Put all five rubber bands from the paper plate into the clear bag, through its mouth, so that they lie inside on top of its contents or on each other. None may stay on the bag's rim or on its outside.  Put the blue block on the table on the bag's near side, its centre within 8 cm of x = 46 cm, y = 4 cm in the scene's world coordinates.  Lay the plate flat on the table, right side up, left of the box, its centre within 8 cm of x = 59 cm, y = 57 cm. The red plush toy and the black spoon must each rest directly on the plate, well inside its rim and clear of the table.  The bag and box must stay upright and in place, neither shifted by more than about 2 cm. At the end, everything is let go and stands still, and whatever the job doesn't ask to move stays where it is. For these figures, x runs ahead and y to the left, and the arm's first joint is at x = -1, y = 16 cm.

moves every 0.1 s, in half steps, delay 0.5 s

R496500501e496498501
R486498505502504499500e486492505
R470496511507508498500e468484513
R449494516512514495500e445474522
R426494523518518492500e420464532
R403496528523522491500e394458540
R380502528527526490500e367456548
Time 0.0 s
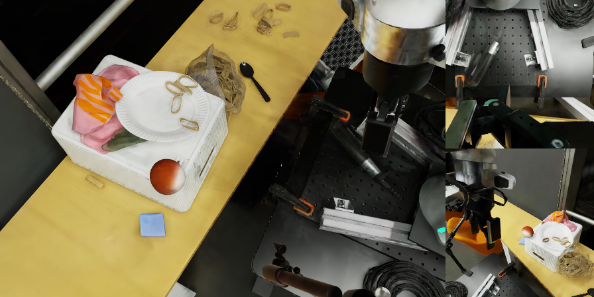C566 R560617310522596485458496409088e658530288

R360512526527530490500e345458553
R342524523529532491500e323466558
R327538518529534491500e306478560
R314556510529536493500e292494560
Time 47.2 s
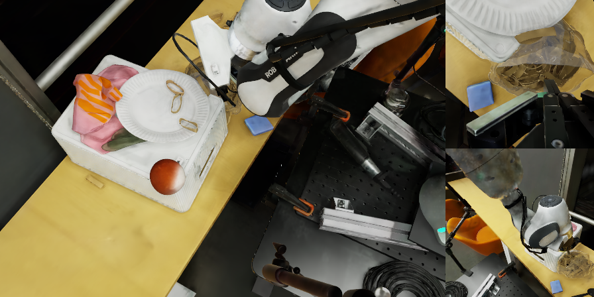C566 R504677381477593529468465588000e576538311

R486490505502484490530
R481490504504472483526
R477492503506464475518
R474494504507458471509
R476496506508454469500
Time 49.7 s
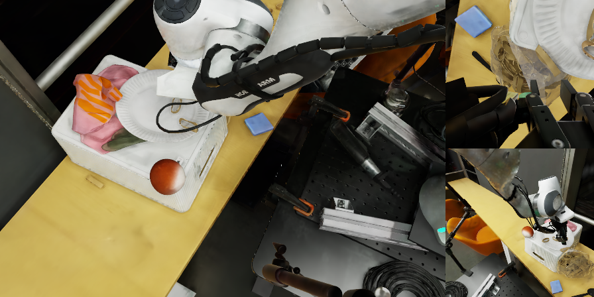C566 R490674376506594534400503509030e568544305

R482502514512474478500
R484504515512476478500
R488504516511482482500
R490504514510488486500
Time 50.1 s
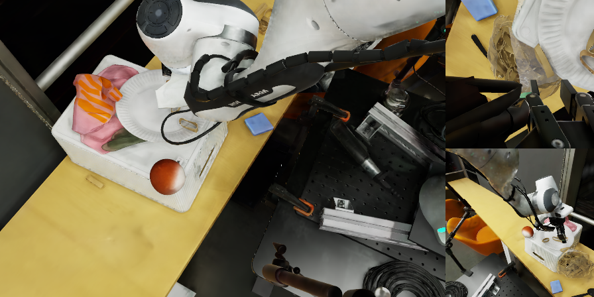C566 R488674375510592538401514492030e566546304

R492504517509492490500
R494502515507494489500
R494502515507494489500
R494502515506494491500
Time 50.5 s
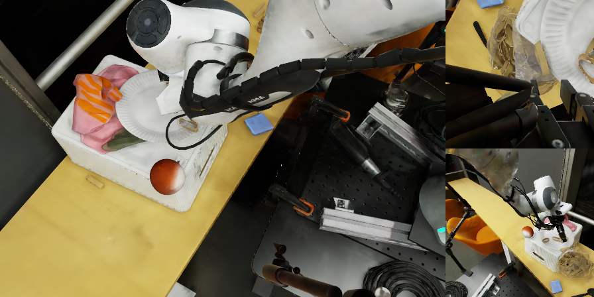C566 R486674375512590541404521480030e565547304

R494502515506496493500
R495504511505498495500
R498502508
R499500506
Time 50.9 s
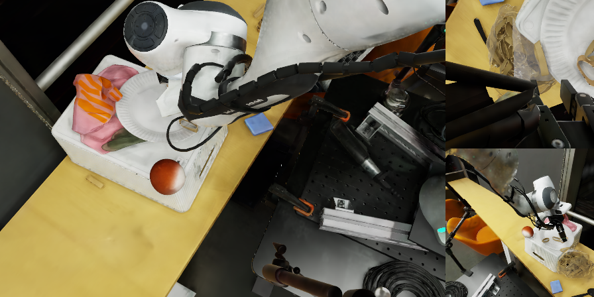C566 R485674375512590542405523478030e564548303

hold
R501496502
R504496501
R504496499
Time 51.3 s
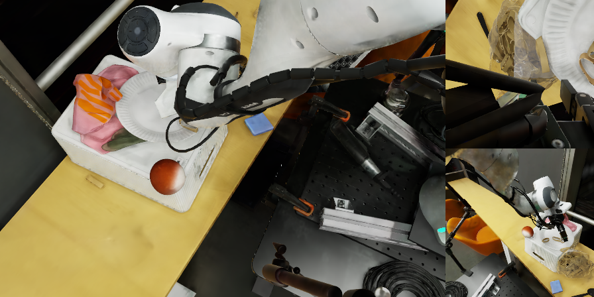C566 R485675377514588544407527477030e563550303

R503498497
R503498497
R503498497
R503498497
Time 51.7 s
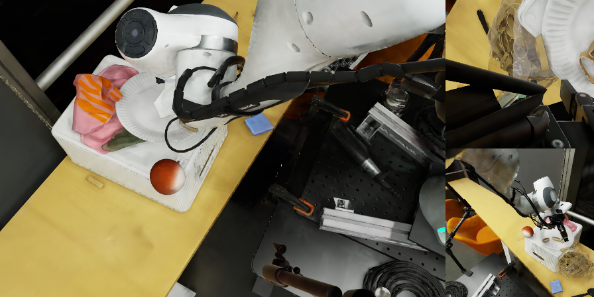C566 R484675377515588545407528477030e562550303

R503498497
R505508497491496504492
R506516501482492506492
R509530504471486509495
R507540504462482513500
R505532503466486512500
R504526501468486513500
R499522494470488513500
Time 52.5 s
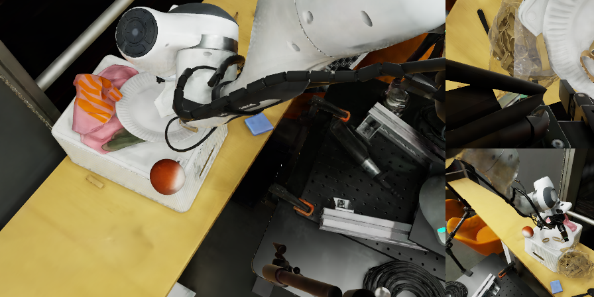C566 R485675378515588545407528476024e562550304

R497520487472488514500
R498520489474490514500
R498514491479492511500
R498514491481494512500
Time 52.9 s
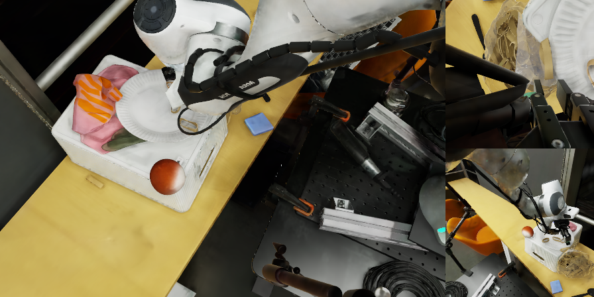C566 R487680381511593534409523467022e563550310

R498514493481494512500
R496514493481494512500
R497510495483496510500
R497504497489498510500
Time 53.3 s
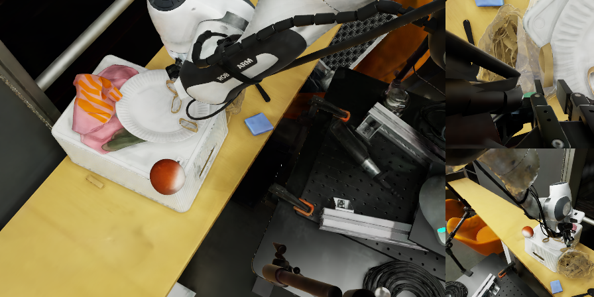C566 R487683381506597524410516459022e564550316

R493500496492498508500
R491498494494500509500
R492498492494500509500
R493498494494502507500
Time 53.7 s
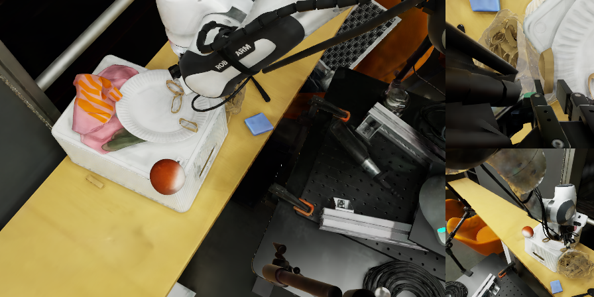C566 R488686380504598517411511455022e565550320

R497500497497502505500
hold
hold
hold
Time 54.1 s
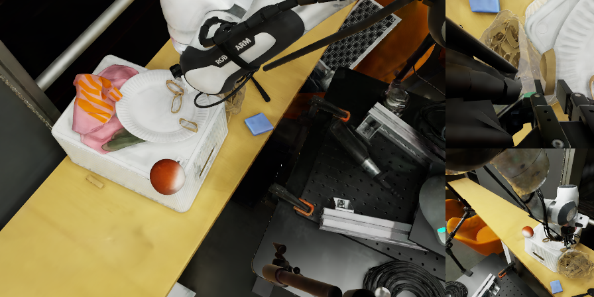C566 R488686380503599515412509454022e565550322

hold
hold
hold
hold
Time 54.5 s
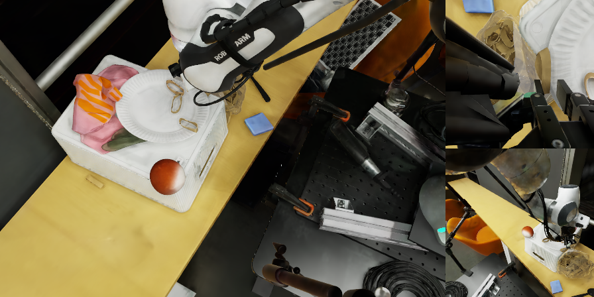C566 R487686380501599513411507454022e566550322

R500508502
R500516502
R498522501
R495524503
R495528505
R494532507
R494534509
R494530509
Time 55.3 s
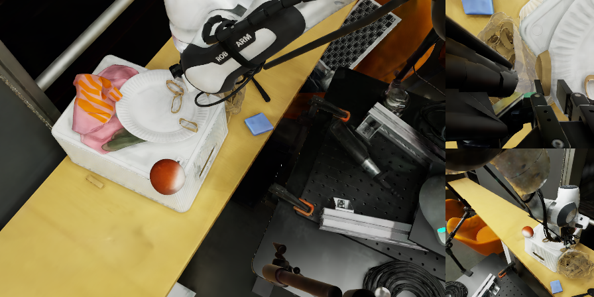C566 R487686380500599513411506455022e566550322

R492524508
R490518508
R490516508500500500492
R490514508500500500492
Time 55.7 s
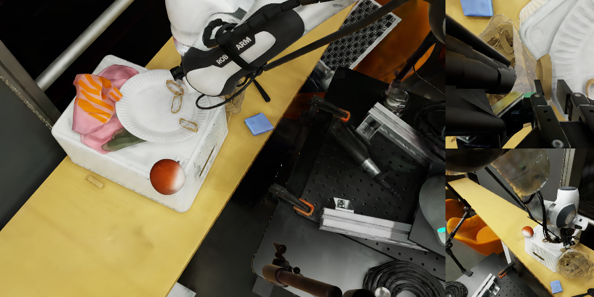C566 R488688379500599513411506455022e566550323

R490514508500498500495
R489512510
R490510508
R492506506
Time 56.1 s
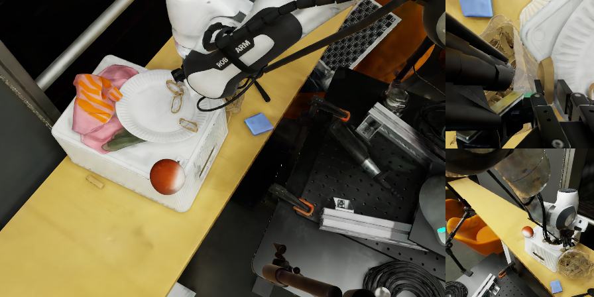C566 R488690379500599513411506455020e565551323

R495504503
hold
hold
hold
